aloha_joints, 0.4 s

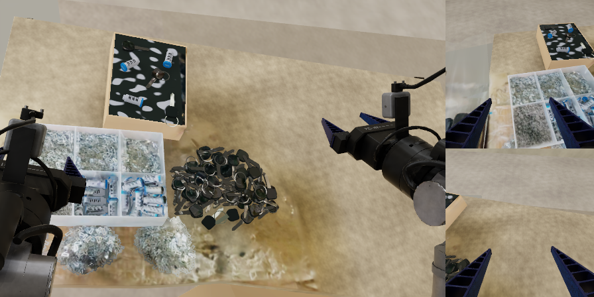R joints -23 -38 -11 -105 -44 68 -95, 544 -330 147, 80 18 -57, 23 -97 2, 90. L joints -8 9 7 -138 16 84 91, 435 217 127, 80 -13 -59, -14 -99 3, 89. Camera 125 212 870, 40 -34 -85, -7 -94 34
[-0.134, 0.159, 0.125, -2.405, 0.272, 1.465, 1.582, 0.86, -0.406, -0.667, -0.196, -1.829, -0.770, 1.180, -1.660, 0.87]

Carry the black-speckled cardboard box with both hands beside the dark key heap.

[-0.286, 0.179, 0.114, -2.263, 0.256, 1.522, 1.324, 0.14, -0.512, -0.556, -0.158, -1.817, -0.632, 1.291, -1.376, 0.15]
